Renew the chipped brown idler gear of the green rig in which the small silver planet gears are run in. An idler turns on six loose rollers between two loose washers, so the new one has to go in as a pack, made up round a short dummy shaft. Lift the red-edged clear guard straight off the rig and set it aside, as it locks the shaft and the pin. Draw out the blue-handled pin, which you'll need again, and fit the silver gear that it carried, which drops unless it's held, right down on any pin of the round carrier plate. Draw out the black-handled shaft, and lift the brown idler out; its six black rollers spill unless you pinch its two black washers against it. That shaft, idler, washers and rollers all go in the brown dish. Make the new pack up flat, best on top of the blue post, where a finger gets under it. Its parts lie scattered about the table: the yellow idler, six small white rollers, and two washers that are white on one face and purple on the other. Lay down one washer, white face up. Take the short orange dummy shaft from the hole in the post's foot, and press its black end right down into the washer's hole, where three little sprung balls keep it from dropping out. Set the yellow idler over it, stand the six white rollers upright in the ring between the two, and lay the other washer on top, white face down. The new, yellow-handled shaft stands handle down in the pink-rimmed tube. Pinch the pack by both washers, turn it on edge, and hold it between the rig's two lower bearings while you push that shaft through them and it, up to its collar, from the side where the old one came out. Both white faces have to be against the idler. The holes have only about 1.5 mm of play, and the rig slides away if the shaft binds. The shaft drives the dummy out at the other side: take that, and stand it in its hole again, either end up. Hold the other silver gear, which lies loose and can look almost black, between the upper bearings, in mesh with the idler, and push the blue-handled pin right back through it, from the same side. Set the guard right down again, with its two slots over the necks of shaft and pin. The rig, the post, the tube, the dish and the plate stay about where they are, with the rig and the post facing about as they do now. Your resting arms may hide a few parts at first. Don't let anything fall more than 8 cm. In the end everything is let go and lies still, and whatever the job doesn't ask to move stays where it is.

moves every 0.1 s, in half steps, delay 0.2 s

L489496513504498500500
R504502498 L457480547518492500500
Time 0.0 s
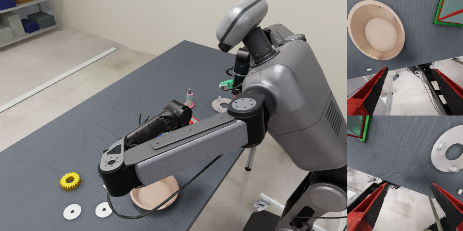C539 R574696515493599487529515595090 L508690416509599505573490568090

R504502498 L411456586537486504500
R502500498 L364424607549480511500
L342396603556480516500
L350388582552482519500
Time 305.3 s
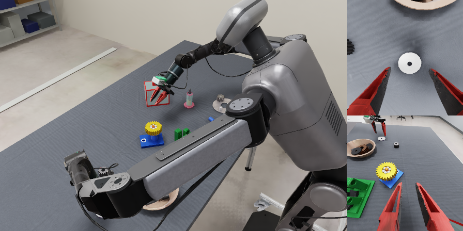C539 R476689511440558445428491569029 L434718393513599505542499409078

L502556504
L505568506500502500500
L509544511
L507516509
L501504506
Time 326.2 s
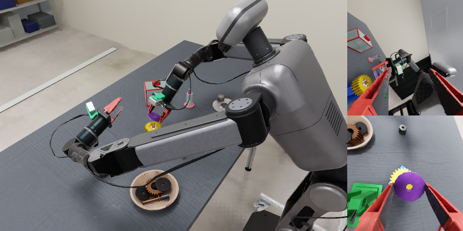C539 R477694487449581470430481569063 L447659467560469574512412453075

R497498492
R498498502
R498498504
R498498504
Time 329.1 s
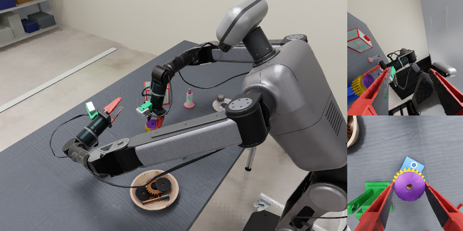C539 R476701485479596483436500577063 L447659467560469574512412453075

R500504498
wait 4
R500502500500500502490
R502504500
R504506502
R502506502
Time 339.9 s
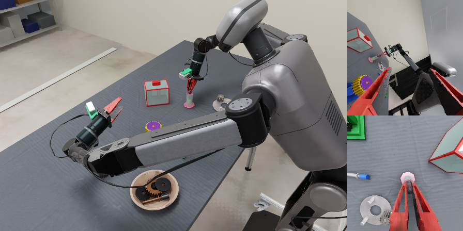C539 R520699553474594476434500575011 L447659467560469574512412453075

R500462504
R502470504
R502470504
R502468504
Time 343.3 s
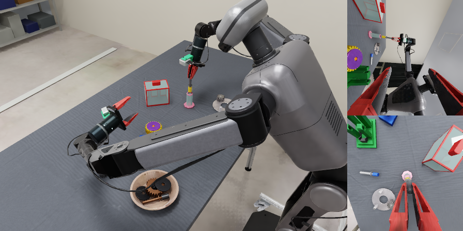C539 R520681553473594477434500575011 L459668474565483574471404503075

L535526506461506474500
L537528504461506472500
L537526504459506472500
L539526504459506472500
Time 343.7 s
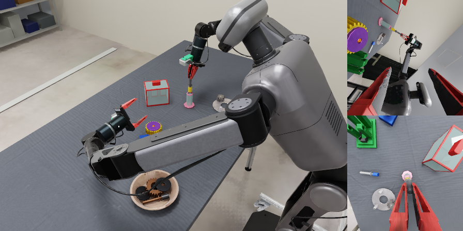C539 R520681553473594477434500575011 L466672477566490574455415528075

L539524504461504474500
L538524502461502474500
L538522502461500474500
L536518500463500474500
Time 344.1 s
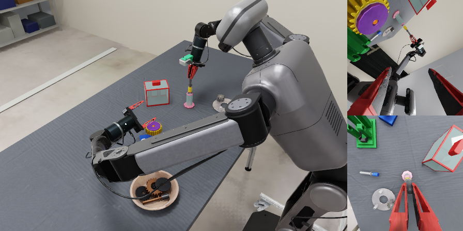C539 R520681553473594477434500575011 L473677479568498573442438553075

L536516498465500476500
L534516500465498476500
L534514498467496477500
L534512498469496477500
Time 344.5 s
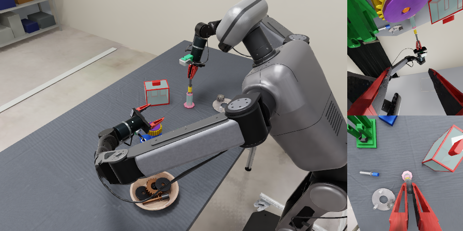C539 R520681553473594477434500575011 L481680480568505573432467566075

L532510497469496477500
L530510497472496479500
L528506497476496482500
L526506497476494482500
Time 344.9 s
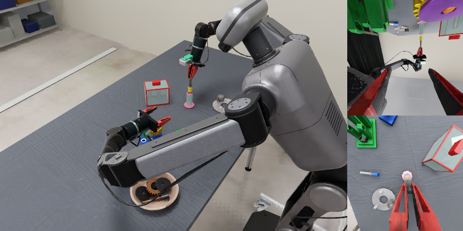C539 R520681553473594477434500575011 L488682481568511573427498568075

L524504497478494482500
L522504496482496484500
L518504496485496488500
L516502496485494490500
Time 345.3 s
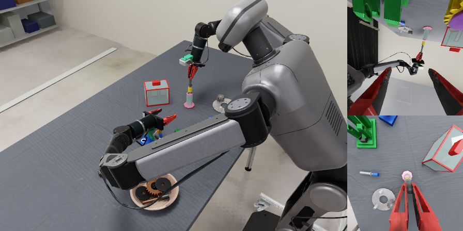C539 R520681553473594477434500575011 L493682481567513573426516565075

L514500497487496489500
L510502495491496491500
L506504497493496495500
L504504496
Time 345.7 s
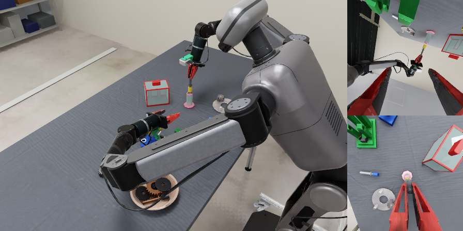C539 R520681553473594477434500575011 L496682481566515573426528561075

L500502496
L498502496
L500502496
L500502498
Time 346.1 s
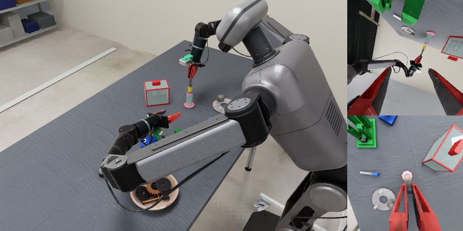C539 R520681553473594477434500575011 L497682481566516574426530560075

hold
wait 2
R480494466492498503490
R439478376471492509490
R403454271445484516490
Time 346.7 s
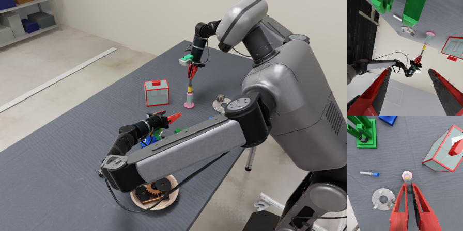C539 R520681552473593475435501576011 L497682481565516574426531559075

R402434205433478513490
R449458306458482504490
R475462338466484500490
R481466377468494497490
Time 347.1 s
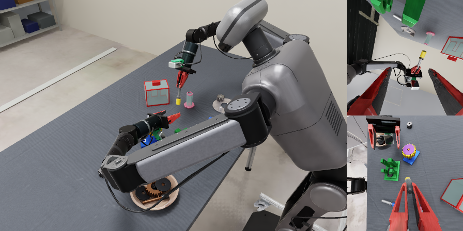C539 R505671513469577444428520567011 L497682481565516574426531559075

R489480415482494500490
R501498468496496498490
R502504496
R500504498
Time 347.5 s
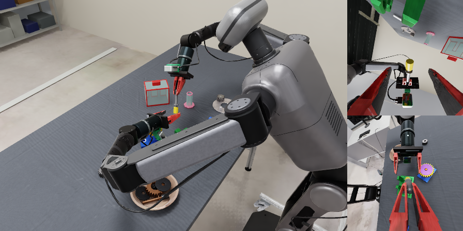C539 R502665493472567431426530559011 L497682481565516574426531559075

R500504496
R500504498
hold
L511502513
L534504537
L547502543502502498500
L541496530504506498500
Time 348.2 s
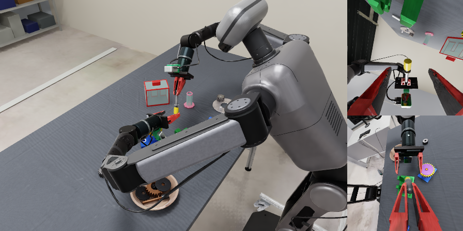C539 R502666494473567431426531559011 L497683483563517575424531557075

L519498512
L506498503
L504498502
hold
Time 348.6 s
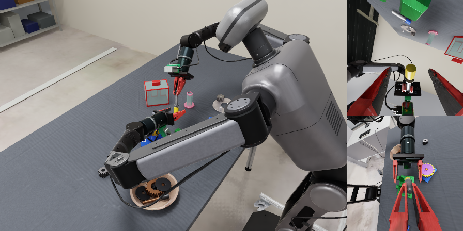C539 R502666494473567431426531559011 L502683487565515574426531559075

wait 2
L502500500500500500460
L500500500500500500460
L500500500500500500460
L500500500500500500460
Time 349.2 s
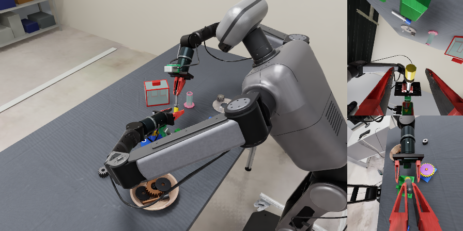C539 R502666494473567431426531559011 L502683487565515574426531559052

L500500500500500500470
L500500500500500500481
L500500500500500500481
L500500500500500500481
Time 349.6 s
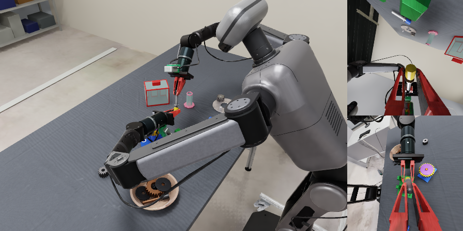C539 R502666494473567431426531559011 L502683487565515574426531559020

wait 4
R500500498500500500539
R500500500500500500539
R500500500500500500530
R500500498500500500510
hold
hold
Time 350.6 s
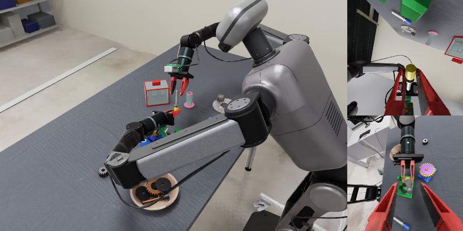C539 R502666494473567431426531559049 L502683486565515574426531559020

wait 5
R504484518
R515454551
R517444565
R505462552502506504500
R502488522
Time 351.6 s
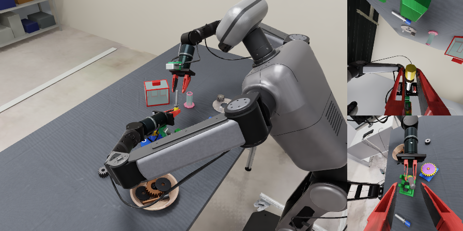C539 R505660498474567430425532558049 L502683486565515574426531559020

R501498508
R500500504
hold
hold
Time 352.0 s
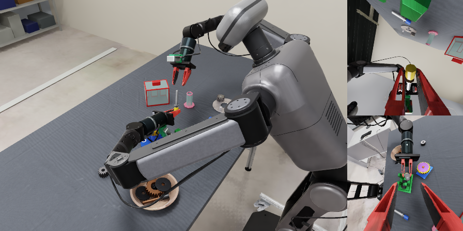C539 R505658501472567431426530559049 L502683486565515574426531559020

hold
L497494474
L498482420
L497470376
L490476384
L487490437
L492498479
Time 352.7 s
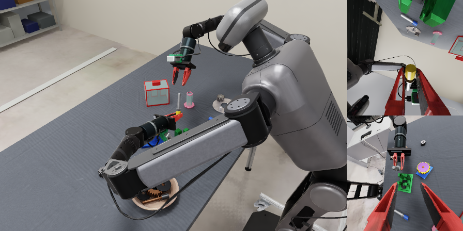C539 R505658501472567431426530559049 L503679472567515573426530561020

L502498496
hold
hold
hold
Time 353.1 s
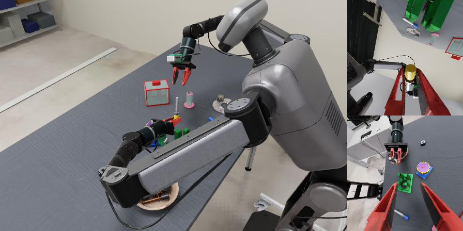C539 R505658501472567431426531559049 L502678467565516574425531559020

R502500496498500498500
R505504487489500495500
R511508473475502493500
R514514460463504490500
R515518456456508487500
R511518457450514483500
R506520463446520480500
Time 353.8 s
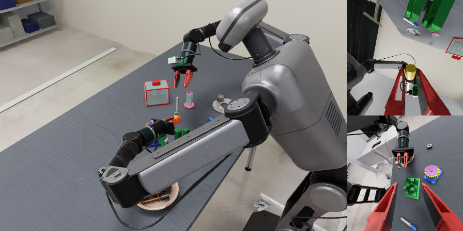C539 R507659494474551418429547552049 L502678467565515574425531559020

R499526474443526476500
R492536485445532474500
R488548497450536469500
R487562507456538466500
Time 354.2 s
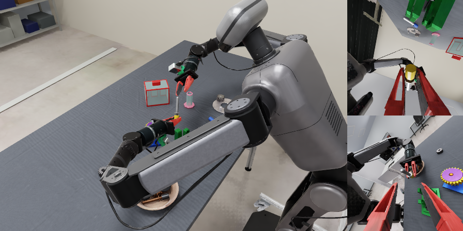C539 R507662488466524409442571540049 L502678467565515574426531559020

R488574515462540464500
R494586519468538461500
R500592518474534463500
R506590517480530464500
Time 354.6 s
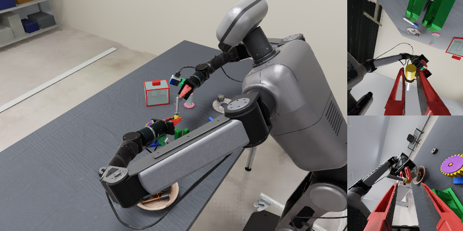C539 R504673489446507416470591527049 L502678467565515574426531559020

R512582515484524467500
R513564511490518477500
R509542505494510485500
R504520502497504492500
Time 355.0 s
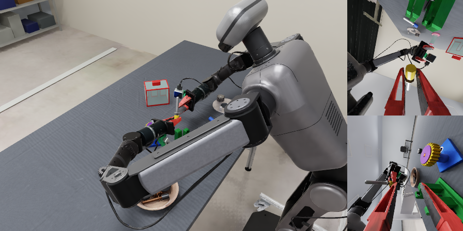C539 R505690493431511428497598517049 L502678467565515574426531559020

R500506502
R498504502
R500504502
R500504502
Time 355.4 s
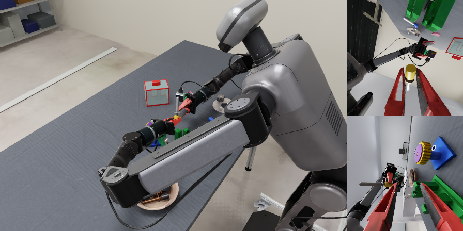C539 R505692493431512429500599516049 L502678467565515574426531559020

R500504500
hold
hold
hold
R494506501
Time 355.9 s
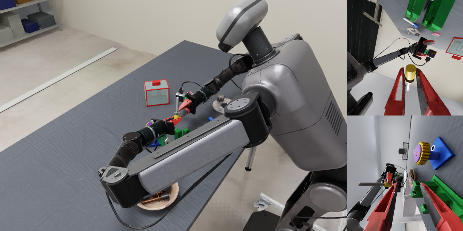C539 R505692493430512429500599516049 L502678467565515574426531559020

R480518502496500498500
R462532500490498499500
R447540494486498499500
R437542491484500502500
R437538491482500504500
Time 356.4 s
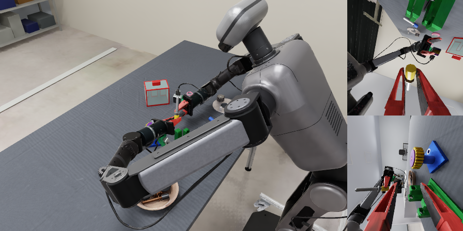C539 R501697496430510430502599513049 L502678467565515574426531559020

R440532488484500504500
R452524487488500503500
R468512487492500505500
R487502487
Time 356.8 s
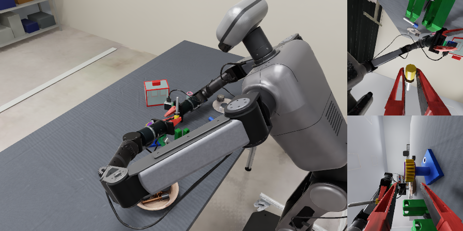C539 R488706496429502430501600501049 L502678467565515574426531559020

R497498490
R499496492
R499496492
R499496492
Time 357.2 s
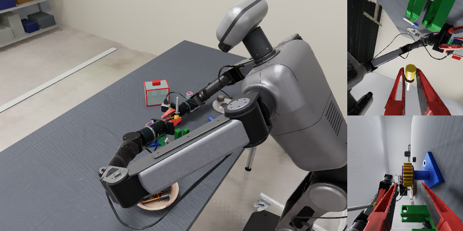C539 R487706496428500430500600500049 L502678467565515574426531559020

R499496492
R499496494
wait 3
R493498495
R489500489
R485500488
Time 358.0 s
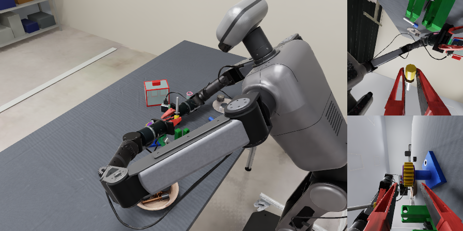C539 R487706495429499430499600500049 L502678467565515574426531559020

R485498490
R487500491
R487500493
R487500495
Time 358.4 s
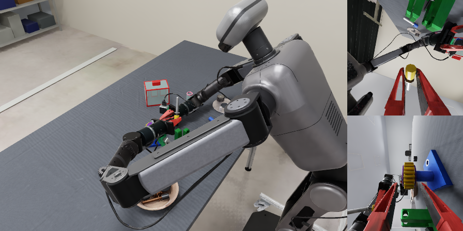C539 R485706492429499429499600499049 L502678467565515574426531559020

R489500495
R489500495
R490498497
R492498497
